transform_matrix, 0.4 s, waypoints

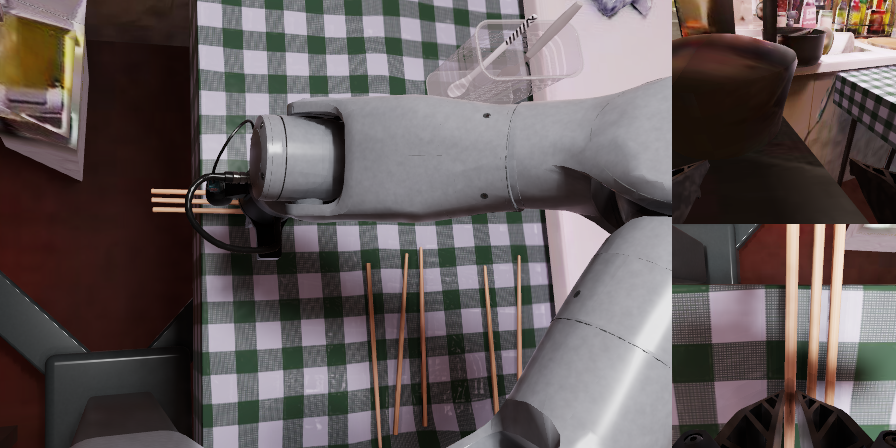R 293 -158 32, 0 0 -100, 100 -3 0, 5. L 244 398 178, 88 -37 -30, -38 -92 3, 83. Camera 150 14 857, 14 -32 -94, -6 -95 31
right matrix: 0.029 1.000 0.002 0.293 1.000 -0.029 0.000 -0.158 0.000 0.002 -1.000 0.032; gripper: 0.005
left matrix: 0.293 -0.380 0.877 0.244 -0.088 -0.924 -0.371 0.398 0.952 0.031 -0.304 0.178; gripper: 0.083

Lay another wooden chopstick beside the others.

right matrix: 0.027 1.000 0.001 0.296 1.000 -0.027 -0.002 -0.158 -0.002 0.001 -1.000 0.017; gripper: 0.000
